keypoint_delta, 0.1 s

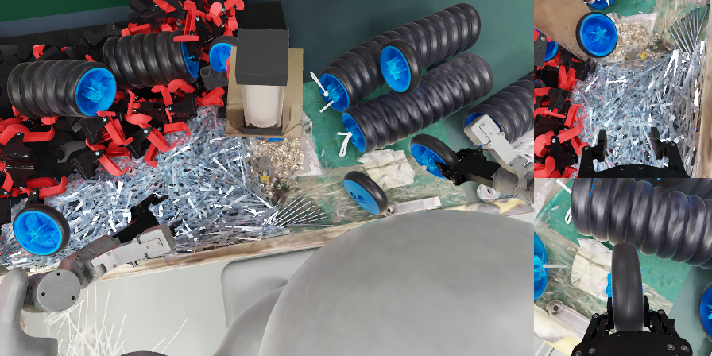R 409 785 257, -34 79 51, 73 -12 68, 31. L -203 734 129, 48 66 58, 41 42 -81, 53. Camera 944, 0 96 27, 100 0 0

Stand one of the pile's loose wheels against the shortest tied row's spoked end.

R517503510521503513503506491 L495501496499502499492499505
